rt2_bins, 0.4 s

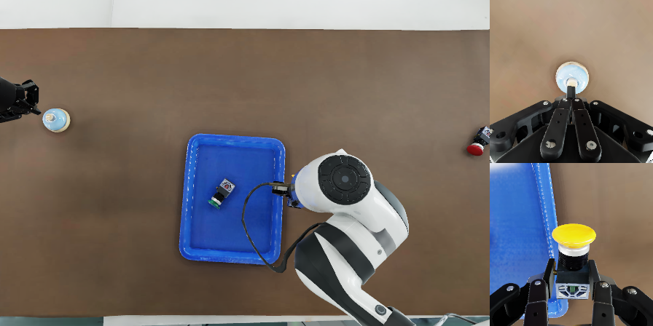R 455 -128 105, -3 3 -100, -16 -99 -2, 38. L 668 518 94, -1 0 -100, 68 -73 -1, 1. Camera 446 5 866, 11 -1 -99, -1 -100 1

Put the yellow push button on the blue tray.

0 105 166 128 127 127 129 255 128 128 128 128 128 128 255
